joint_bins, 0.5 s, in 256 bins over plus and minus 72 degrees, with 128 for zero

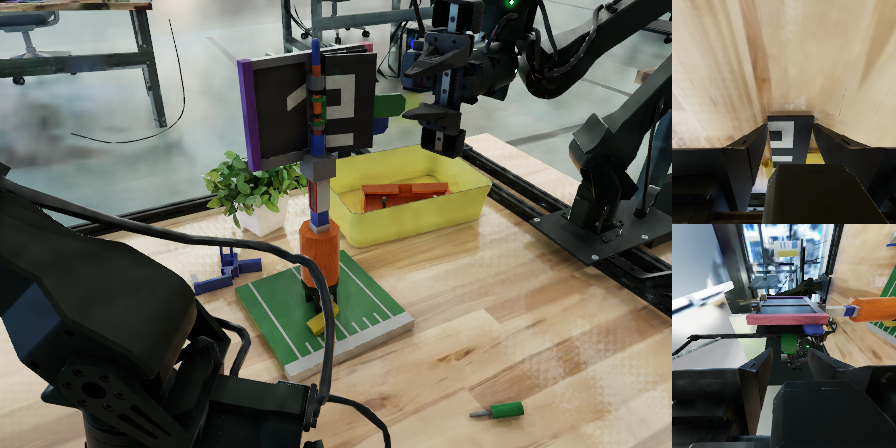R joints -33 60 20 43 -52 93, 45 -144 269, -32 95 2, -3 1 -100, 39. L joints -32 111 64 -52 4 -29, -164 224 19, 2 17 -99, -100 5 -1, 51. Camera -391 168 452, 75 -37 -55, -45 -89 0

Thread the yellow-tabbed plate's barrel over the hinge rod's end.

128 128 128 128 128 128 126 143 118 142 119 151 98 33
